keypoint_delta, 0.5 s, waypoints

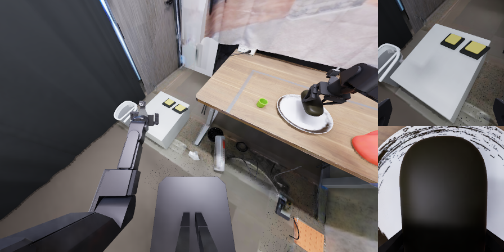R 604 391 362, 8 98 18, 95 -1 -32, 67. L -254 523 384, -11 54 83, 99 16 2, 99. Base. Camera 471, 0 87 50, 100 0 0

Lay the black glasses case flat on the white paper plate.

R504498498539500487462502512 L500500500495499500504501500 B500500500
